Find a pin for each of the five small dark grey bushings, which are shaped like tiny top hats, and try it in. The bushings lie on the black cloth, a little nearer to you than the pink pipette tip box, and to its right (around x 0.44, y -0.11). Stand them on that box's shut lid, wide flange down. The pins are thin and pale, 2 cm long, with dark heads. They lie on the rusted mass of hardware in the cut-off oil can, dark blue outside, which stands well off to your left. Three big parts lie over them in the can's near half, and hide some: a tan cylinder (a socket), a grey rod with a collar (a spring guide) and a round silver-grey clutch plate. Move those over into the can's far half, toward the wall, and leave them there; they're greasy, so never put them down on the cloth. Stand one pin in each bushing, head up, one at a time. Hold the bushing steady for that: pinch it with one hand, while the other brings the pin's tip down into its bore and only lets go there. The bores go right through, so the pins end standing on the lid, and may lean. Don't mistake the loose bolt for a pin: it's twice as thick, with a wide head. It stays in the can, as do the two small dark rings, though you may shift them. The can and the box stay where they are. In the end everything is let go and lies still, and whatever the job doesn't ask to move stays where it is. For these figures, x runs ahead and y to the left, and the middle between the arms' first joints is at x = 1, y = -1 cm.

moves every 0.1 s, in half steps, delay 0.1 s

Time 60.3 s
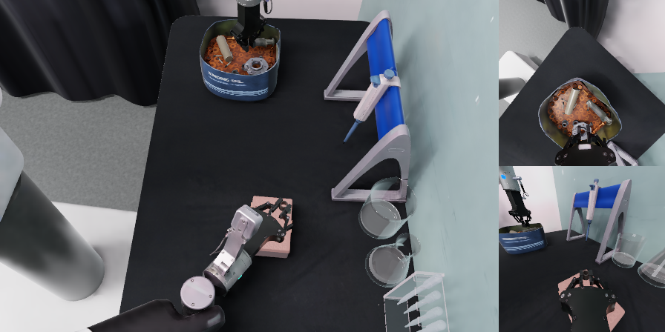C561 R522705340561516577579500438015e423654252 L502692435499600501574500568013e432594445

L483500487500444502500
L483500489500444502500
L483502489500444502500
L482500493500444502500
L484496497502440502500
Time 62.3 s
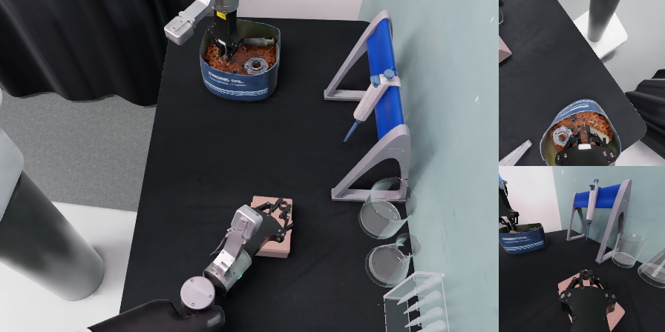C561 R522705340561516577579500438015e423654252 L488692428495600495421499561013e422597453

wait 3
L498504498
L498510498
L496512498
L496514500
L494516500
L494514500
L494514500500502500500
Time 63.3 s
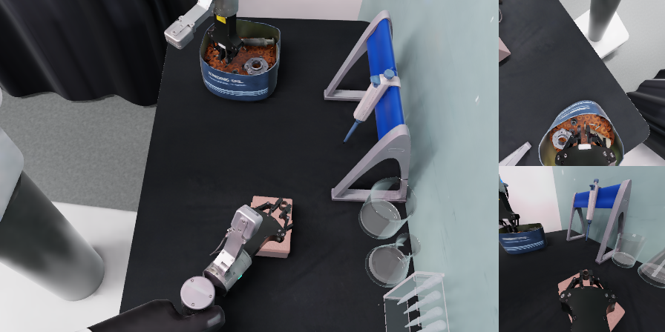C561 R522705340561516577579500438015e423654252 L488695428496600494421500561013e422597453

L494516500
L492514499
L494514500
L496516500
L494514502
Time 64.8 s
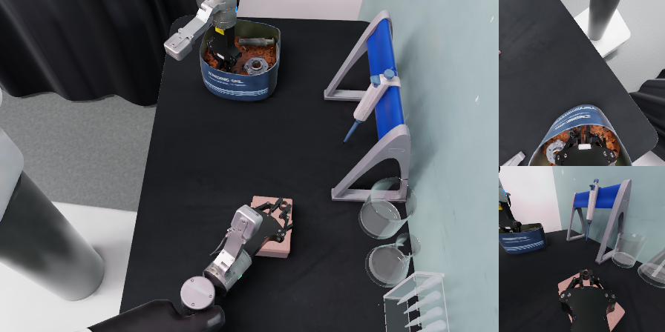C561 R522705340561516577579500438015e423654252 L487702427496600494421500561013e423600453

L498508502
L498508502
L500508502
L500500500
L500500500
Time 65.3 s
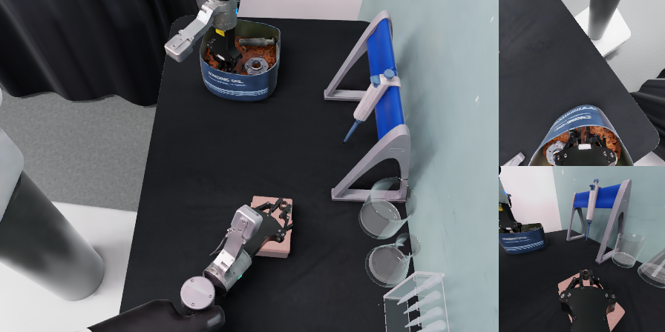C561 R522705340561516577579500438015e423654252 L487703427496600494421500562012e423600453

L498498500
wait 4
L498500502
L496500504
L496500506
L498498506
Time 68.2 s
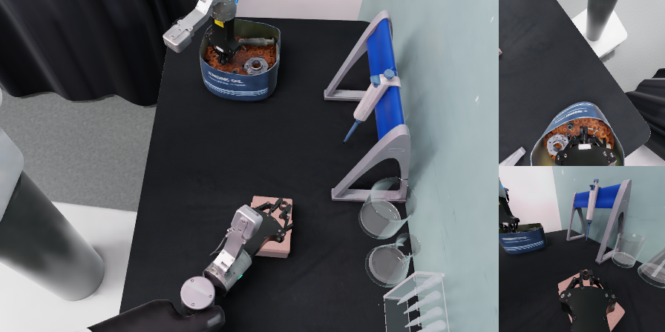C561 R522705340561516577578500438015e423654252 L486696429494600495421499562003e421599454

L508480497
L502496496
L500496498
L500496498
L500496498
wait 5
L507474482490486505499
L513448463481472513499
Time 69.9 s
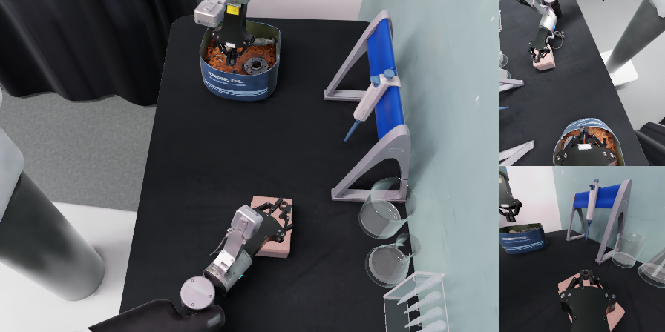C561 R522705340561516577578500438015e423654252 L493682410490592463404501528002e426598451

L536506414463462507499
L534512408460464505499
L537514404458464503499
L535516400456464501499
L531518398456466499499
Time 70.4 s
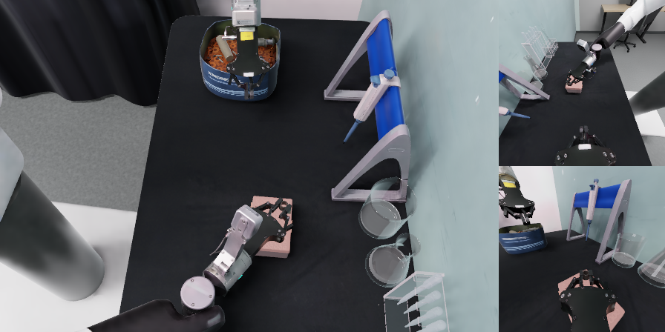C561 R522705340561516577578500438015e423654252 L504681386506571430400502493002e430602448

L529520396458466495499
L527520396458466493499
L525522393459468489499
L525528395461468487500
L521540393463470487500e523586459
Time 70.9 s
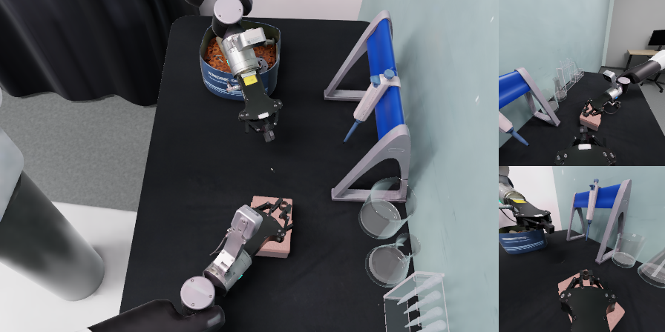C561 R522705340561516577578500438015e423654252 L515683360537538415408502461000e432614445

L517550395465472486500e526600442
L516554417474480492500
L512552437488490497500
L512526469496496498500
L501512488
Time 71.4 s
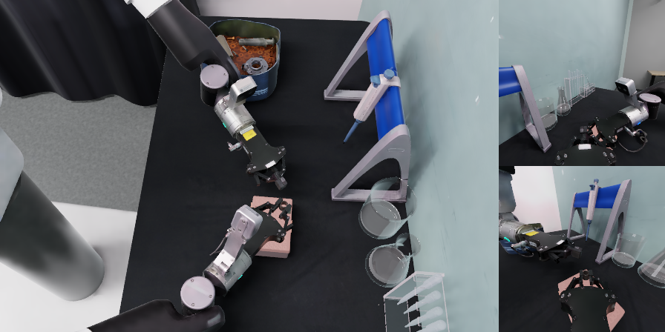C561 R522705340561516577578500438015e423654252 L520692340555516418417500445000e438630434

L500506500
L500504500
L498504498
L498504500
hold
hold
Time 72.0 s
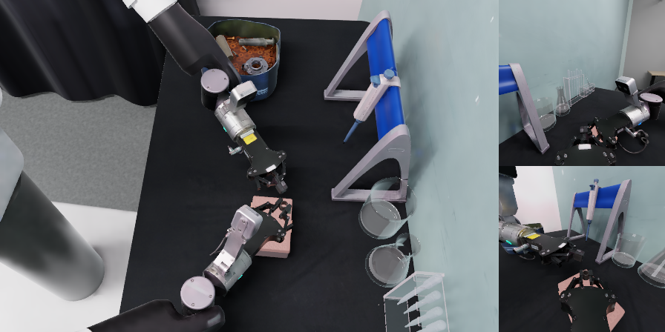C561 R522705340561516577578500438015e423654252 L520693339555515418417500445000e438631434

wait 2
L491484539510498507500
L484470581521498513500
L488456611527498516500
L486456609527498516500
L484466611527498518500
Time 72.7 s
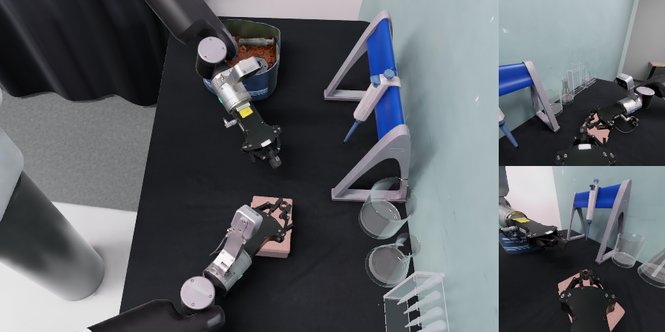C561 R522705340561516577578500438015e423654252 L517689355552533422417500444000e432621444

L484472611529498518500
L486478613531498518500
L486478611531498518500e447472534
L484482613531496520500e452480527
L486482611531496520500
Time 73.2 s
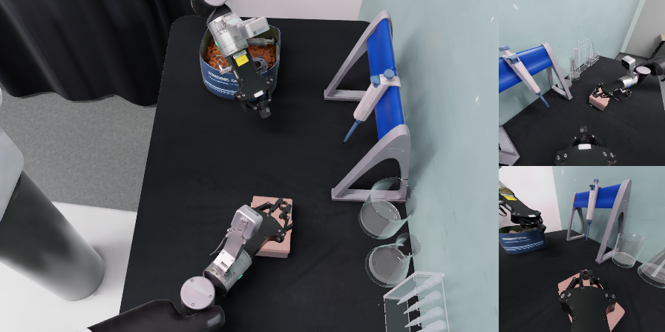C561 R522705340561516577578500438015e423654252 L511686382543563435417499444000e420609455

L486486609533496520500
L490486612531496518500
L486492613531496520500
L486498615533496522500
L486502611535496522500
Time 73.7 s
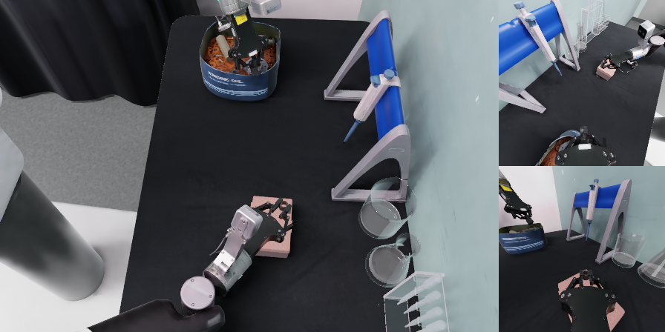C561 R522705340561516577578500438015e423654252 L506685410529586458418499442000e415605457

L486504609535496522500
L485506607532496524500
L484510609532496524500
L488526581529498520514e531500482
L492538554523498516510e535506480
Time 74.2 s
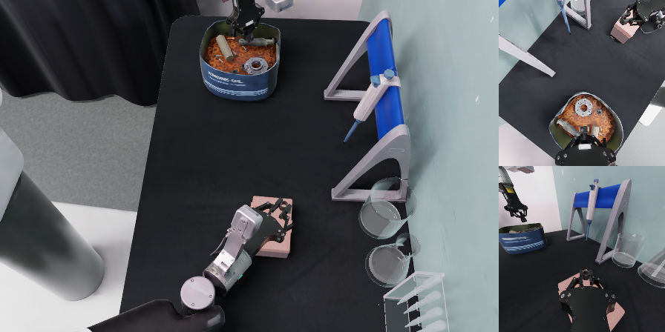C561 R522705340561516577578500438015e423654252 L502687438510599486420500441001e420601455

L495530520511498511508
L497512508506500504500
hold
hold
hold
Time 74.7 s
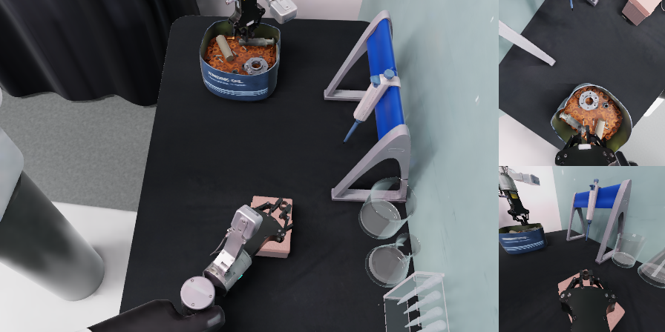C561 R522705340561516577578500438015e423654252 L501692442504600494420500440010e424602452

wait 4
L498524498500494500500
L498548496500490500500
L494552496500494502500
L496542498
L500528498
L500522498
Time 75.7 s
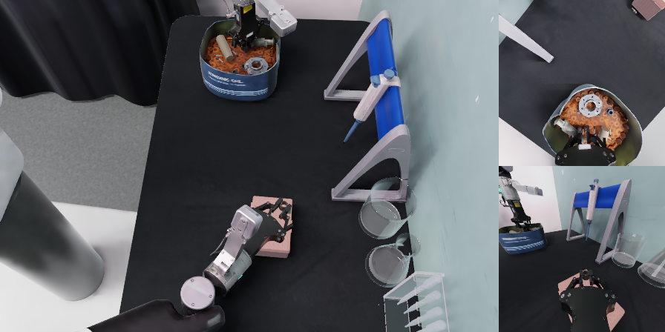C561 R522705340561516577578500438015e423654252 L501701442504600495422500437010e426605451

L500514500
L500510500
L500506500
L502504500
hold
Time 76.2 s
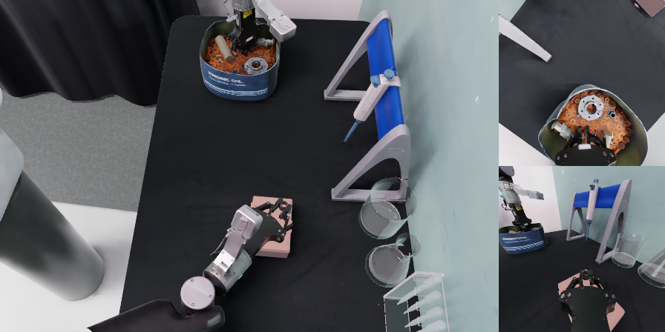C561 R522705340561516577578500438015e423654252 L500703442504600495422500437010e426606451

hold
hold
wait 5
L498504500498500500490
L498506500498500500490
L498504500
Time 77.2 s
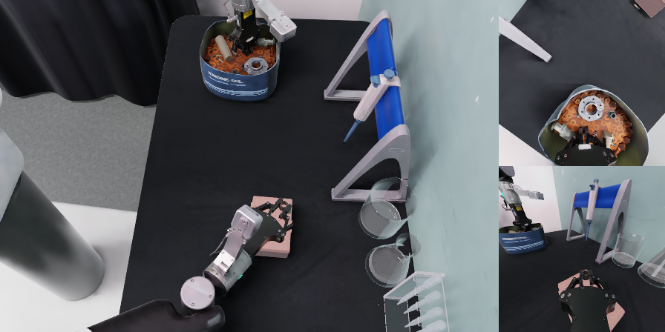C561 R522705340561516577578500438015e423654252 L501703442505600494422500437004e426606451

hold
L500488502
L498472502
L500446500
L502428498
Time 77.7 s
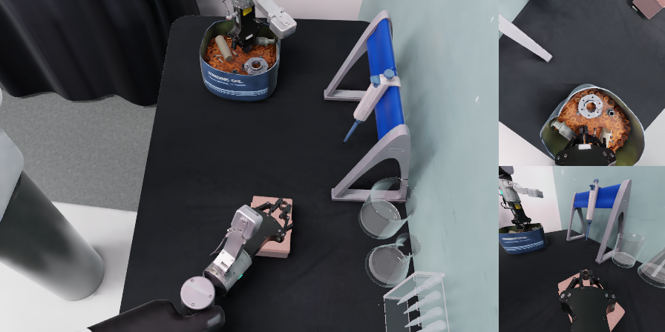C561 R522705340561516577578500438015e423654252 L500700442504600494422499437003e426605451

L506450498
L504480500
hold
hold
hold
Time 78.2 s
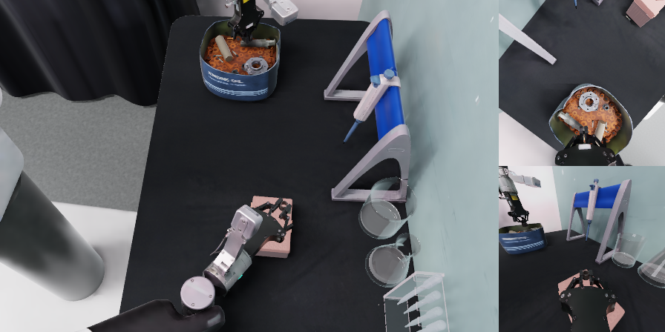C561 R522705340561516577578500438015e423654252 L501693442504600494422500437003e423603453

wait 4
L506474472489502491498
L512448447477502480498
L522448415470502474498
L523464397466504472498
L520478385466504474498
L518486389466504476498
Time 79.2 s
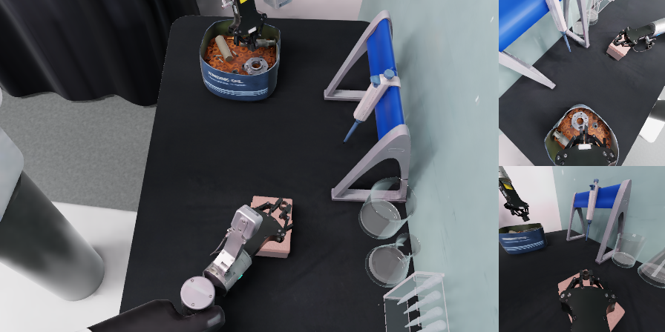C561 R522705340561516577578500438015e423654252 L505683423522593471421500439003e416603457

L518494387466504476498
L516500389466502476498
L514506389466504476498
L514510389466504476498
L514514387467504478498
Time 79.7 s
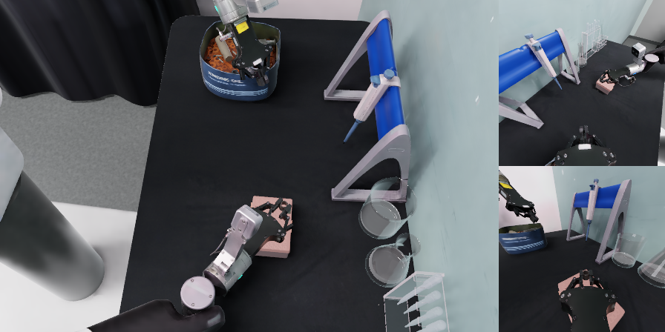C561 R522705340561516577578500438015e423654252 L511681395542572444419501441003e414608457

L514516383467504480498
L514518383465504480498e536550476
L514520385465504480498e540562469
L512528387467502480498
L512530387467502482498
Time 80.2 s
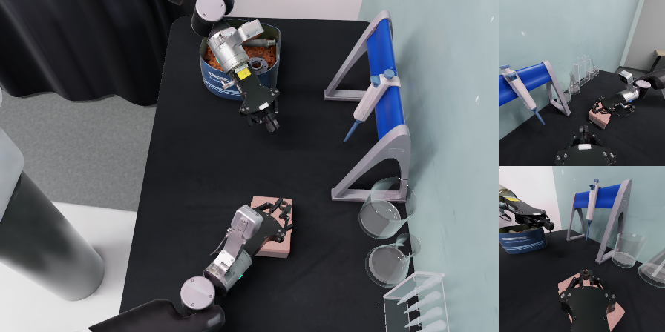C561 R522705340561516577578500438015e423654252 L516683366552541425418501443003e423618451

L510538388471502484498
L512548391473502484498
L512548413483502491498
L515546435490500497498
L514522471
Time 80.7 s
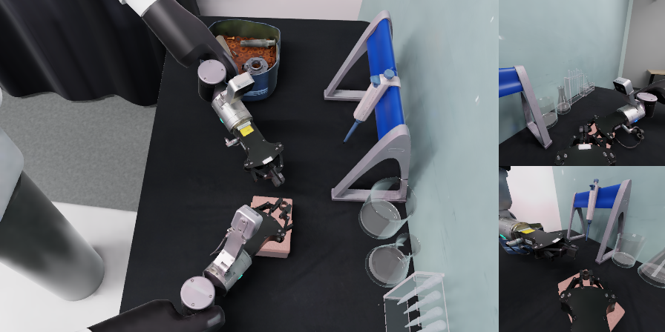C561 R522705340561516577578500438015e423654252 L519691342554517418417500445003e434634437

L505508488
L504500502
hold
hold
hold
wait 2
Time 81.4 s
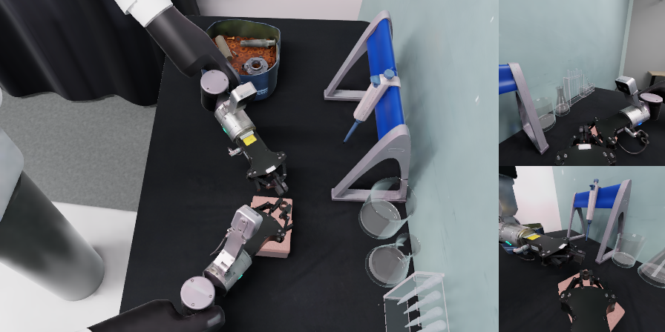C561 R522705340561516577578500438015e423654252 L520693339555515418417500444003e435636433

hold
L502506496
L505508492
L505506490
L505506490
L505508488
L501508488
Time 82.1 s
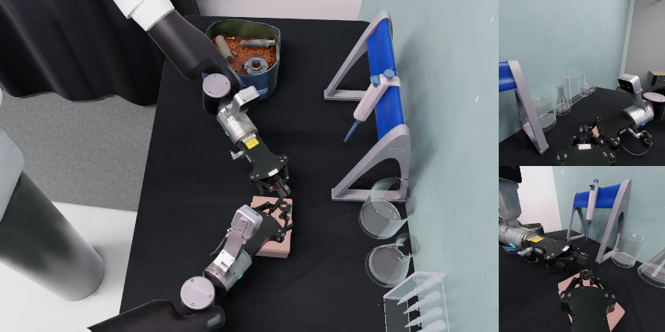C561 R522705340561516577578500438015e423654252 L522695338556516418417500444003e436638432

L501508490
L500512494
L500508494
L500510496
L498510496
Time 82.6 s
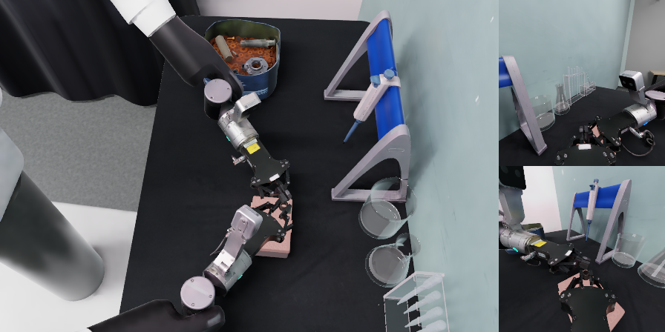C561 R522705340561516577578500438015e423654252 L522697336555515418417500444003e437639429

L498512498
L498512498
L498512498
L496512498
L498506498
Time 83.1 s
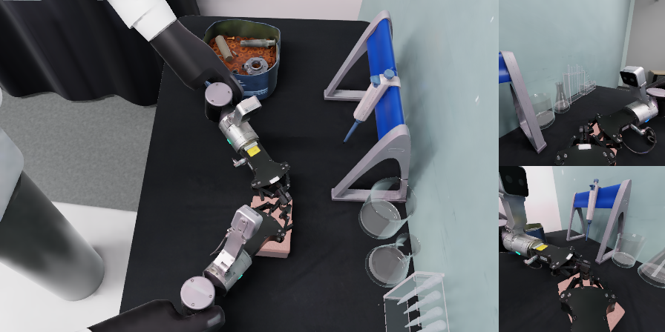C561 R522705340561516577578500438015e423654252 L523700336556515418417500444003e437641428

L498502498
L498500496
L498500496
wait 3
L498500498500500500514
L498500500500500500508
L498500500500500500505
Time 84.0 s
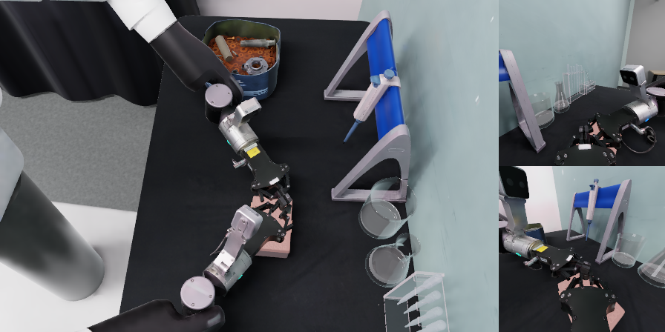C561 R522705340561516577578500438015e423654252 L522700336555515418417500444008e437641427

hold
hold
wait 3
R500500500500500500514 L495482514504502502500
L488464525508504505500
R500500500500500500507 L495470542521512511500
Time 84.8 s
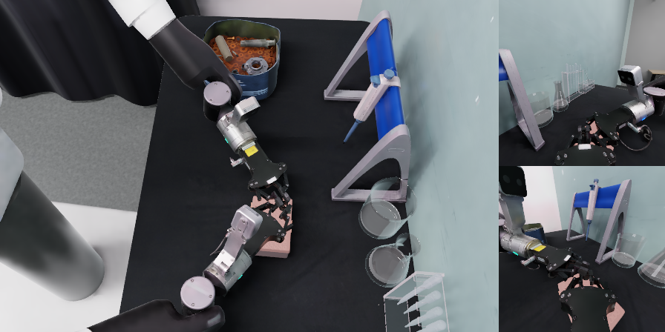C561 R522705340561516577578500438020e423653252 L521699337554518418417499445010e437639429

L499492548535522518500
R491484489 L506502555543524519506
R481468479 L508504555545524519506
R472454466494492504500 L508508555547526517507
R465450461485484509500 L512506555549526515500
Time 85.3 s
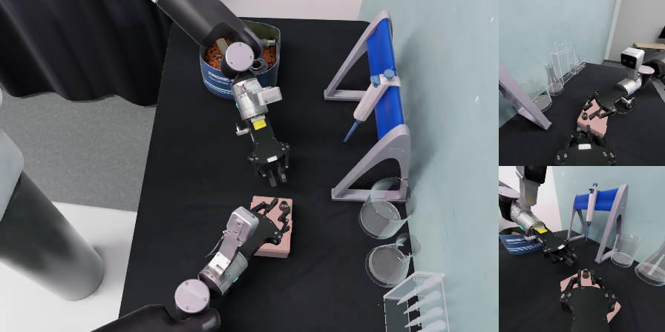C561 R519702337560518578579500439024e422651246 L518701350531554421407499463015e440625435

R463466453475474514500 L511506551549526511506
R459488455467464518500 L511506551549526509500
R461498453463462517500 L509510551551526510506
R463496453461462513500 L509508551552526508500
R461498455459462511500 L509508549552526504505e532476444
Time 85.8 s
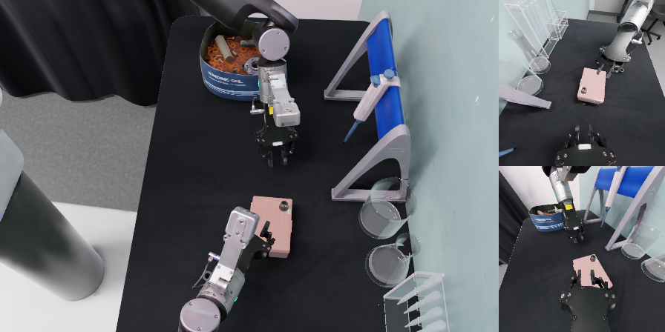C561 R508699326532547582593501463024e424637234 L518705364506586449401499486023e449614425

R463500453457462509500 L509510551552526502500e528480444
R465500455458462505500 L505510546550526499505
R465502461460460503500 L505512550552526498500
R466502466462458499500e527464522 L504504526532516498500
R470504468464456498500 L504498504510504499500
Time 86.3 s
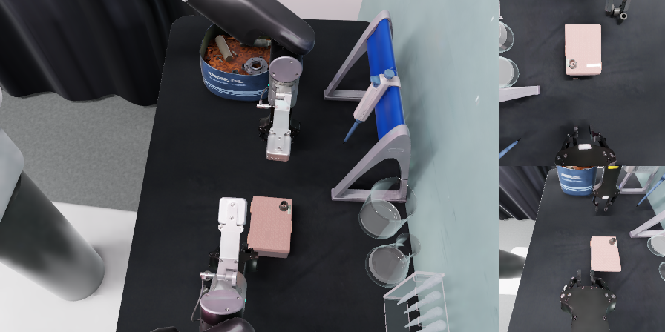C561 R496701314502576565600500497024e430623235 L519709377499600491400499508029e455609413

R472504472466456496500 L504496500
R474504474468454494500 L504496500
R476502476471452490500 L502496500
R477504478473450488500 L502496500
R477504480475448488500
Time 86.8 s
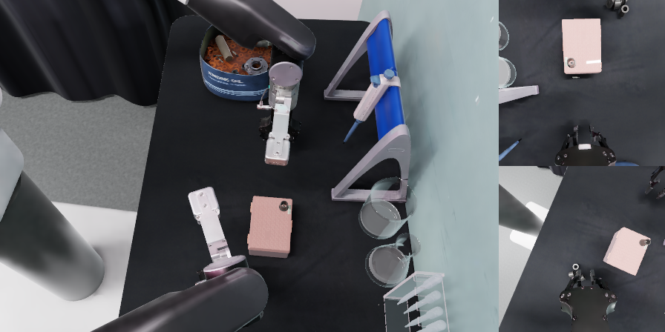C561 R489703306486592537593500537024e436616241 L519709378499600493400500509029e455609411

R479506483477448486500e516458525
R481506485479448485500e513454521
R483504481479448483500
R483504485483446483500 Le502490494
R485504489487446483500 Le503488492
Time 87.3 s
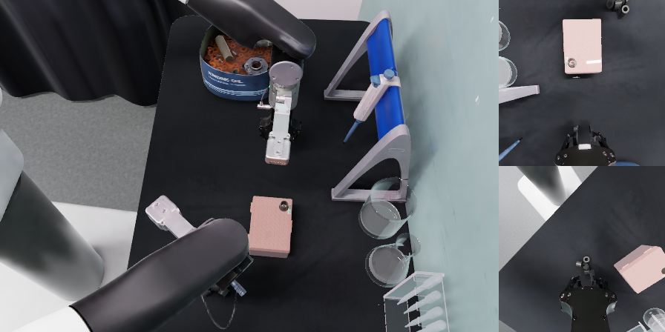C561 R485705300488599511567500575024e438607245 L519709378499600493400500508029e455609411

R487506491489444483500
R487506491491444483500e500468502
R487506491493446483500e496470496
R489504489493444483500
R487506491497444484500
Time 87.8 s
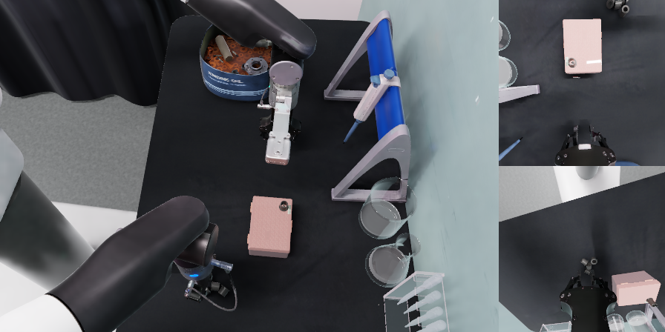C561 R482707298502600499523500597024e438601244 L519709378499600493400500509029e455608410

R487506489499444482500
R485506489501446482500
R485506491503446484500
R485506491505446484500
R485508489505446484500
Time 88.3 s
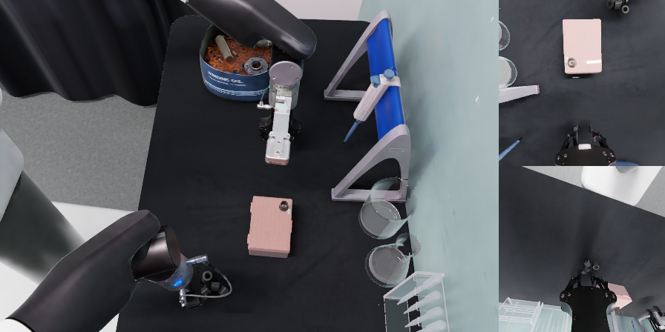C561 R480709295518598505472500596024e433599237 L519709378499600493400500509029e455607410

R483508489507446486500e462518447
R483508489509446487500e458522447
R486506493506470494500
R490504495502494500500
hold
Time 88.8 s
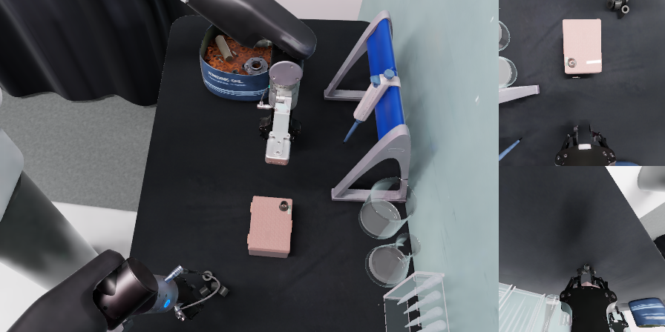C561 R478710293524595519438500579024e426602228 L519709378499600493400500509029e456608409

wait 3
R503520510500498500500 L505514460
R511540521 L510526420502502500500
R509544521 L505536398
R507538515 L503536402504502500500
R505528508 L499530422
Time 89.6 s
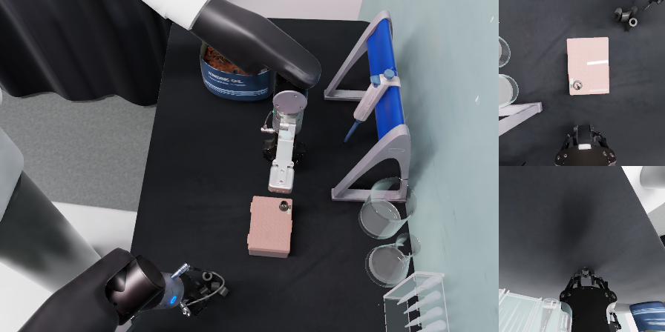C561 R480717296524595519438500579024e429605231 L521713364500600495400500510029e457612398

R504522506e504524504 L494524435
R502516504e500520502 L495516452
R500512502 L495514456
R502506500 L494510474
R502504500 L495506490
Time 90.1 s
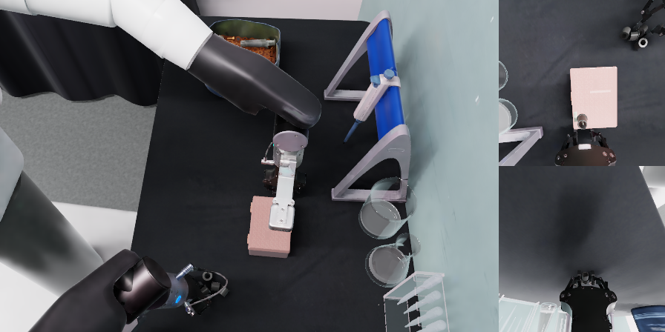C561 R481721297524595519438500578024e430609232 L521717350500600496401501510029e456619384

R500504500 L498502500
R498504500 L498502500
R498504502 L496504500
R498504502 L494504500
R498504500 L496502500
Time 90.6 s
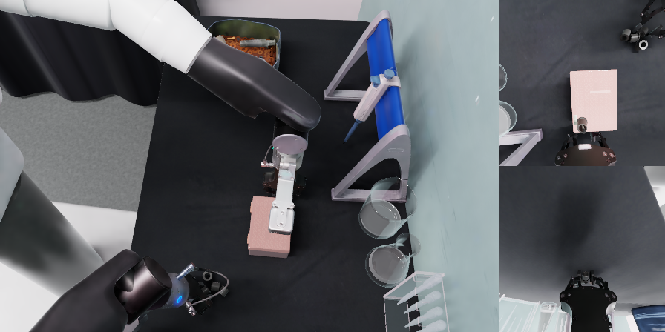C561 R481721297525595519438500578023e430609232 L521717349500600496401500510029e456620383

R498504500
R498504500
R498504500
R498504500 L500504496
R496504500 L501506492
R496504500 L497508488
